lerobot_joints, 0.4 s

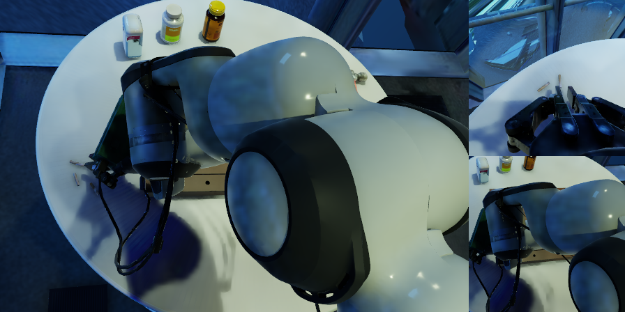R joints -3 35 24 -124 92 154 36, 534 280 34, 20 68 -70, 96 -29 0, 18. Camera 105 192 850, 48 -22 -85, -6 -98 21
{"j1.pos": -3.0, "j2.pos": 34.8, "j3.pos": 24.0, "j4.pos": -123.6, "j5.pos": 91.7, "j6.pos": 154.2, "j7.pos": 36.3, "grip.pos": 20}

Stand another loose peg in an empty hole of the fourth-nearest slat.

{"j1.pos": -1.2, "j2.pos": 37.6, "j3.pos": 24.0, "j4.pos": -120.3, "j5.pos": 88.4, "j6.pos": 154.7, "j7.pos": 38.3, "grip.pos": 20}
